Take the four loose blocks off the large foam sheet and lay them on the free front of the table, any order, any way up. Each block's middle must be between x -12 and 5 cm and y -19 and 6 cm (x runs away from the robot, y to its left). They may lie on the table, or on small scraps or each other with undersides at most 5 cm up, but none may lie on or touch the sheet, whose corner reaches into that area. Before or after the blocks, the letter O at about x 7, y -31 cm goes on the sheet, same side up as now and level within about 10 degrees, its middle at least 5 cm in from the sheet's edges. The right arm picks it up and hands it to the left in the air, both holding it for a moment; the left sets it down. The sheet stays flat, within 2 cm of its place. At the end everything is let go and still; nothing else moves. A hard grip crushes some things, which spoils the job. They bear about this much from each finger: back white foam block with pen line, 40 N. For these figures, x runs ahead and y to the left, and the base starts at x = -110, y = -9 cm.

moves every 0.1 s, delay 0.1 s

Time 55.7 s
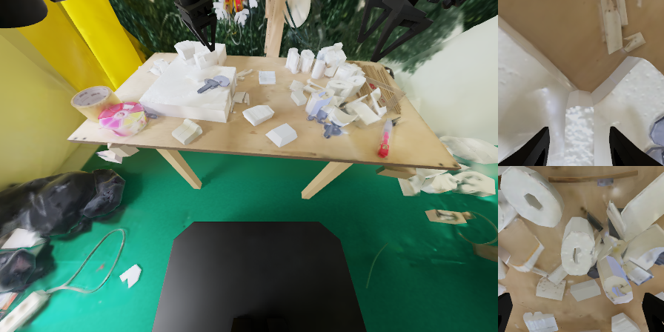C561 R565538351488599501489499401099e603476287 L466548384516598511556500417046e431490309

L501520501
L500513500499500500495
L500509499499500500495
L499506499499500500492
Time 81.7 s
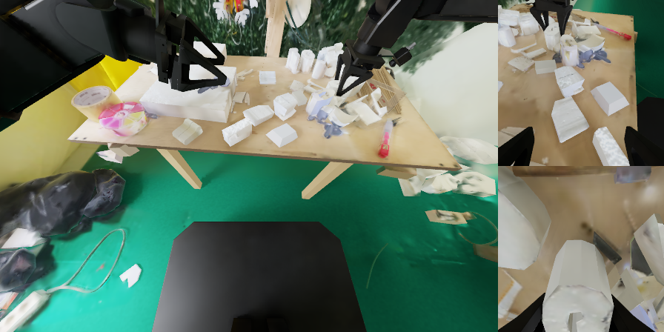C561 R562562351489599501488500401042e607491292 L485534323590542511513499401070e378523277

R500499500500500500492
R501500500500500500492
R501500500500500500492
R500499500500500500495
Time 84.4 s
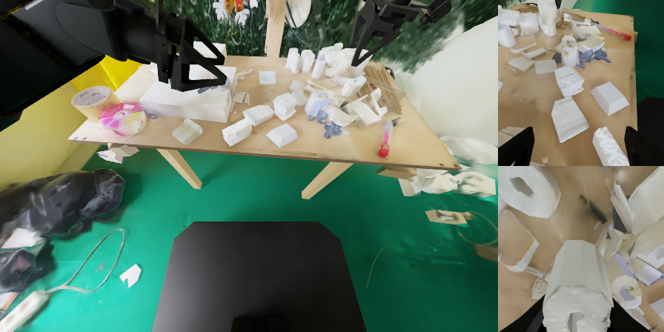C561 R561543351488599501487500401039e604481289 L485534323590542511513499401070e378523277

R476492489
R466491482
R469493482499496499500
R469495481499495499500e488485500
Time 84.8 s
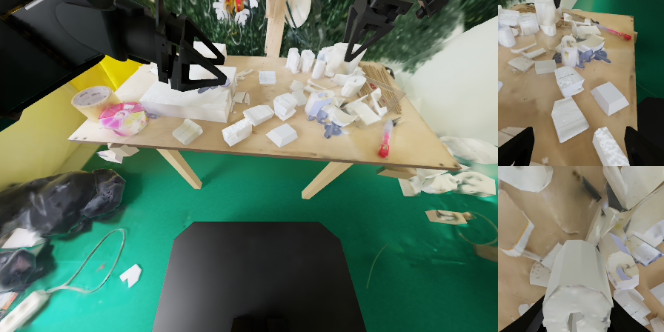C561 R553540349489599503485501401039e602478289 L485534323590542511513499401070e378523277

R468496481499497500500e487485500
R466495480499496500500
R464498479498493500500
R464500479498493500500
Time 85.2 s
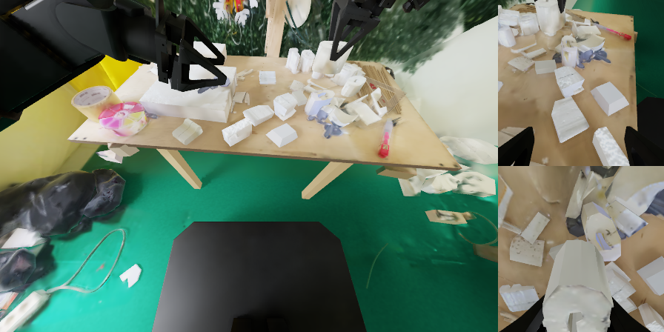C561 R542537344490599502488501401039e597473289 L485534323590542511513499401070e378523277

R465500480499493500500
R464499479499492501500
R463499479499493501500
R464500479499493500500
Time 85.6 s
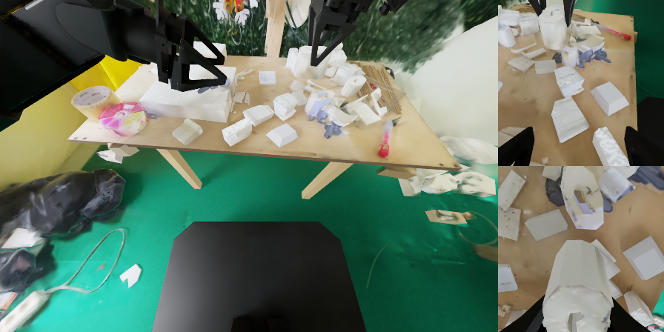C561 R530538339490599501494500400039e591471292 L485534323590542511513499401070e378523277

R464500478499492500500
R465499479499493501500
R468500480499493501500
R479500484499495500500
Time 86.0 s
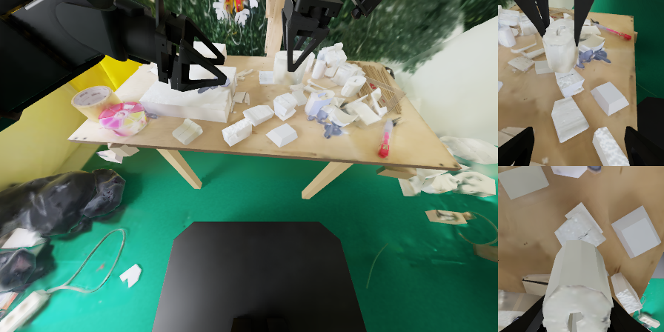C561 R517538334490599500502500400039e584469294 L485534323590542511513499401070e378523277

R483500486499496500500
R483499488499496500500
R482499487499495501500
R484499488499496501500
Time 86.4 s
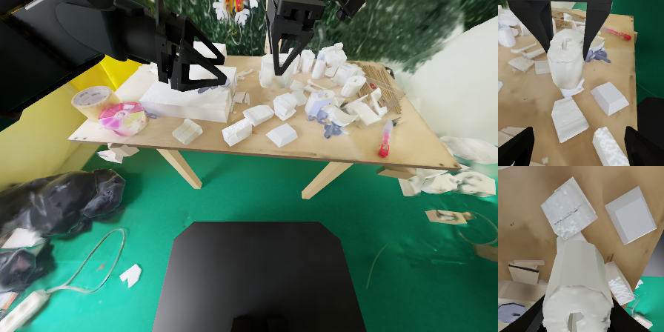C561 R510538331490599499506500400039e579468295 L485534323590542511513499401070e378523277

R489500490e492494499
R490500490e491494499
R492500491500497499500
R493502491
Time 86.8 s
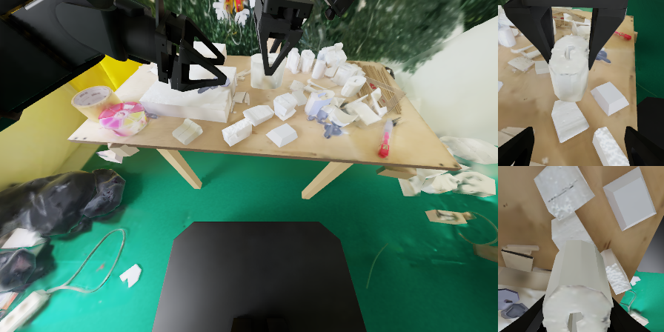C561 R505537329489599500508501400039e576466295 L485534323590542511513499401070e378523277

R492503491
R493502491
R496502492
R498501493
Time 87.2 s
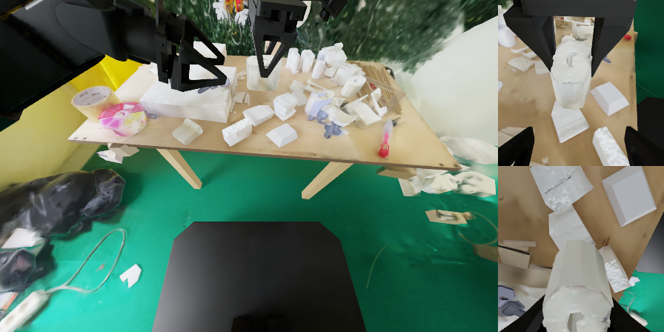C561 R503537328489599500509501400039e574466296 L485534323590542511513499401070e378523277

R499501493
R499501493
R499501494
R499501494
R499501496
R500500497
